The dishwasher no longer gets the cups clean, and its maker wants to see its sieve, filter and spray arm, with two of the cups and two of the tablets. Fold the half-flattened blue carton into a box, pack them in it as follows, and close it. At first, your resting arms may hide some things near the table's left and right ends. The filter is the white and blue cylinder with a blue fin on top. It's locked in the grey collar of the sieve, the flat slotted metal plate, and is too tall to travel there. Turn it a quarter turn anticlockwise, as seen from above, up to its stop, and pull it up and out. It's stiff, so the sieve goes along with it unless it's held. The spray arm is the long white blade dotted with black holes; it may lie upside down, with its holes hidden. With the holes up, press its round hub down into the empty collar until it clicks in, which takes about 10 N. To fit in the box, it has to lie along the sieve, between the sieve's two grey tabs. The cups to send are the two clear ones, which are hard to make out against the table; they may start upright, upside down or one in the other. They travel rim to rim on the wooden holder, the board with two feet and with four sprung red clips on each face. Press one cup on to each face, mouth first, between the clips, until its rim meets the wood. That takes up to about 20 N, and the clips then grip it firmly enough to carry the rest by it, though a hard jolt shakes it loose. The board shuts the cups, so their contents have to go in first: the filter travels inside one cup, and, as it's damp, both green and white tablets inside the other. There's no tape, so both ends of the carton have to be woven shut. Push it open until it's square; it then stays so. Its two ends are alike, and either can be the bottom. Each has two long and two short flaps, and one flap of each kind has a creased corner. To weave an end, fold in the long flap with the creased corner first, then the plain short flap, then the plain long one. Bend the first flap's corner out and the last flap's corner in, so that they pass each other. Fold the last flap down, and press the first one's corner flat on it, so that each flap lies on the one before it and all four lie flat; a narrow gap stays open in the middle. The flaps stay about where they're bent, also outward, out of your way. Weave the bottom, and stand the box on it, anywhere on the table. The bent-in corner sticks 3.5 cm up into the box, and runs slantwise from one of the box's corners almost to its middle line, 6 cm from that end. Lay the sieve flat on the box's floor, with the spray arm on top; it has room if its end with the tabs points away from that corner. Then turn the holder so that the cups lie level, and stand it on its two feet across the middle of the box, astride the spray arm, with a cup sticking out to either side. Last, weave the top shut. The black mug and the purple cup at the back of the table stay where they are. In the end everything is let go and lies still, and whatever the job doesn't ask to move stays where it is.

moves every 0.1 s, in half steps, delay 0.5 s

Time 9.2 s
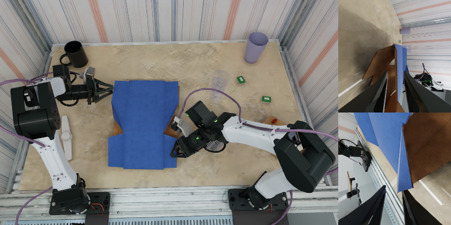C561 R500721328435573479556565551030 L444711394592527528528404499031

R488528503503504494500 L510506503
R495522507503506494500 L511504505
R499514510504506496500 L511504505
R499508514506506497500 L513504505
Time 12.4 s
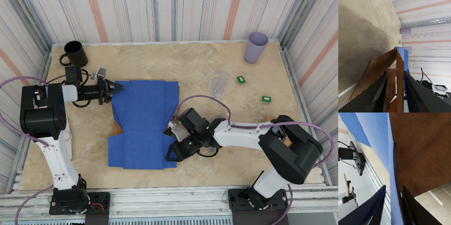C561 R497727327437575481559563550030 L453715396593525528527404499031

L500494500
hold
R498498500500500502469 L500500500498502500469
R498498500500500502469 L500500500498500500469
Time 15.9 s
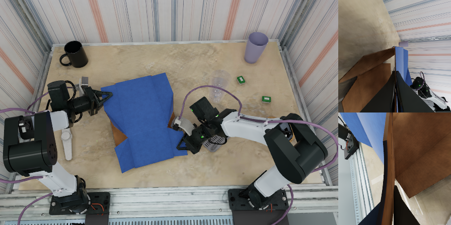C561 R506725339436576487531541586003 L444704383577526558528404507003

R497496534521474512498 L482498476498476496498
R497496532521474514498 L484500477498476496498
R495496535521474514498 L484500477498476496498
R493496533521474514498 L484506476495476494498
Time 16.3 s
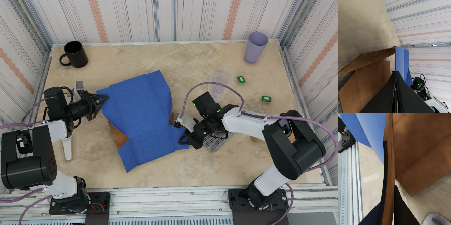C561 R507725343435576490523532592003 L441703379571527565528404510003

R491498535522474516498 L482508476495474494498
R489496535522474518498 L481510474495474494498
R487498535522474518498 L481512474493474493498
R486496538522474518498 L481516474491474493498
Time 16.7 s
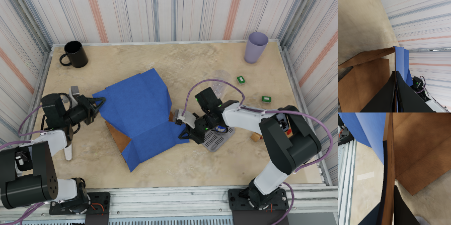C561 R507725348433573490512524596003 L439701375564527572527404512003

R484496538520474520498 L483518474489472493498
R483498536520474520498 L483522474489472493498
R485500532518474520498 L484524476489472493498
R490500521514480515498 L488526483489480493498
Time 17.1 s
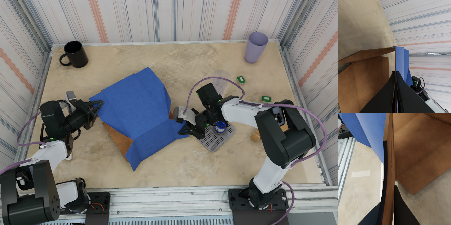C561 R506725353430570489501516599003 L438699371557526578526404513003

R492498517511482513498 L489526487489480493498
R491500515509484513498 L491524487491482493498
R491502513507486511498 L491522487491484493498
R491504511505486512498 L491520487493484493498
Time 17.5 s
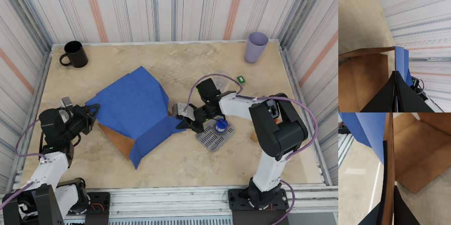C561 R504725358426566488489506599003 L436698367548526584524404515003

R491504513505486512498 L493520489493486493498
R493504513505488510498 L497514490497488492498
R495506511505490508498 L499510492499492492498
R498506504503492506498 L499512494497494492498
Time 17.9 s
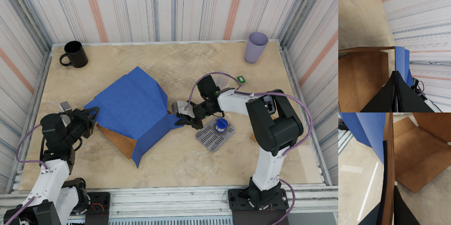C561 R503725361424564487483499599003 L435699364543526586523404518003

R498506502501494506498 L500512498497494492498
R500506502498494504498 L500514498497496492498
R500506502498496504498 L500512500497496492498
R500506502498496504498 L500512500497496492498
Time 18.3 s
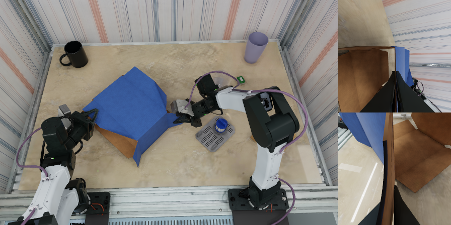C561 R501725363423562487479495598003 L435699363540526588522404518003

R500508500 L500512500497496492498
R500506500 L500508500499496494498
R502504498
hold
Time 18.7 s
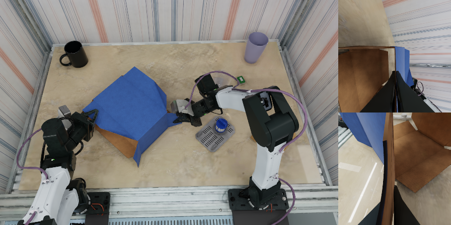C561 R501725364422561486478494597003 L435699362539526588522404519003

hold
L498496502
L498496502
L498496502
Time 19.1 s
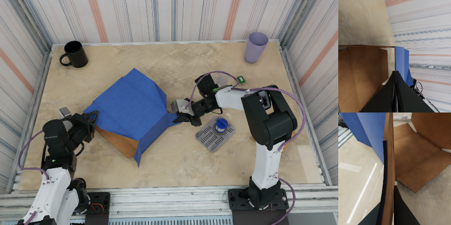C561 R501725364421560485477494597003 L435700362539526588519404520003

L498496502
L498494502
L498494502
R502502498498500498518 L498494502502500500514
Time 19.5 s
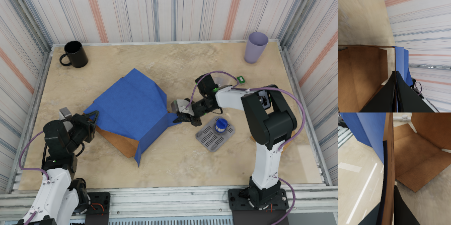C561 R501725364421560485477494597003 L435700362539526588519404520003

R502502498498500498518 L500496502502500500514
R502502498498500498513 L500496502502500502511
hold
hold
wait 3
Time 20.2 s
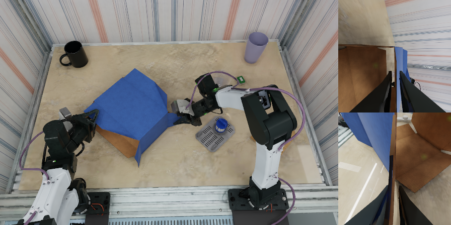C561 R501725364421560485476492597019 L435700362539525589517403520016

L499504490496502502500
L498508478494504501500
R514494497494502497500 L495510472492504501500
R527488493492500497500 L495506468492504499500
R536478496492500497500 L497510468490506499500
R540470498 L499512466490508497500
R536460496498498502500 L501508468490508497500
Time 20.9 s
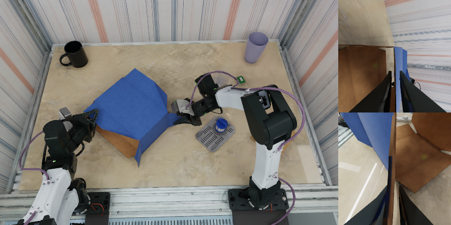C561 R501725364421560485476493597019 L435700362539526589518404520016

R533452493501498506500 L503504468492508497500
R531432493499500510500 L505498469492508497500
R531412493499502514500 L503490472494508497500
R531392493498506518500 L506486475494508497500
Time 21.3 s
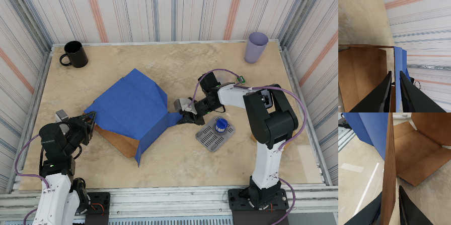C561 R506725365423561483478499597019 L433699359537525589518404520016

R533386487494508521500 L506480479494508497500
R532384479488508521500 L508480481494508497500
R522410478490504517500 L508484483496506496500
R522410480491506515500 L510474483494506497500
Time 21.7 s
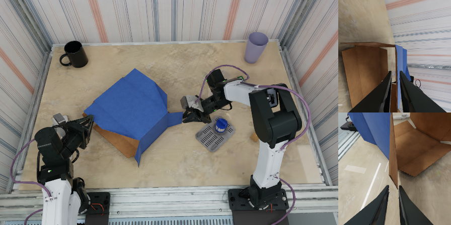C561 R511720365422560482480503598019 L431699355538526589518404521016

R526406479491506515500 L510464483492506497500
R535392485492510517500 L510452483490506497500
R525408486496508517500 L511466485492506497500
R518408480497506512500 L525480467478512496500
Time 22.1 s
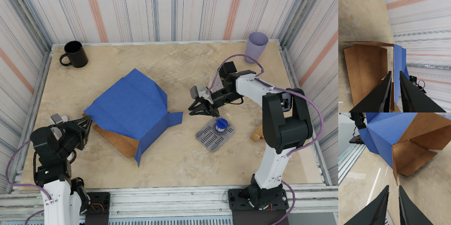C561 R517707366416552485486506599019 L431696354538527588518404521016

R512406477495504509500 L539488450465518495500
R485406473499496494500 L554488434458528500500
R460414466502490480500 L565500425454534507500
R434442466503488472500 L563522425455534508500
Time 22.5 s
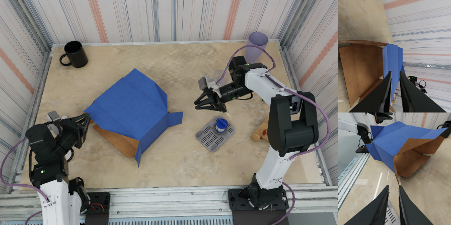C561 R522696367413547488491510599019 L431688353538527588519404521016

R419470470505490465500 L551530431459530510500
R422490486508498463500 L536528438463524514500
R454496501509504471500 L522522456473514509500
R454506521514510475500 L522516458477514510500
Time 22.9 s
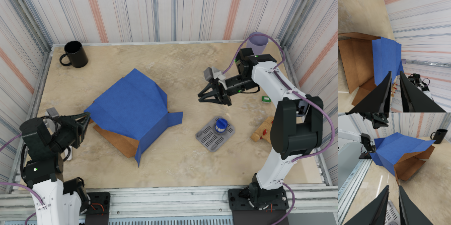C561 R520684367413547488491510599019 L436682347545538581524408529016

R443516534516512476500 L522514460477516512500
R426522543520512474500 L528506457477520516500
R435518537518510480500 L517504466481514512500
R437518534518512478500 L518506462479516514500
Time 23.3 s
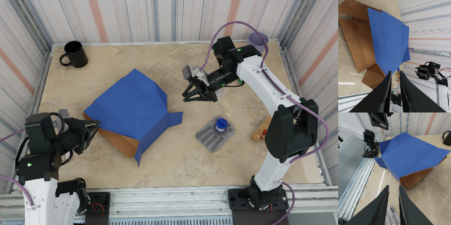C561 R506679361422559481483510598019 L444684340554551567535414537016

R435520531515514472500 L522508460479518514500
R427520531515512470500 L528504457479522516500
R418526522515510468500 L524518461481518512500
R425532517511512465500 L519532468483514508500
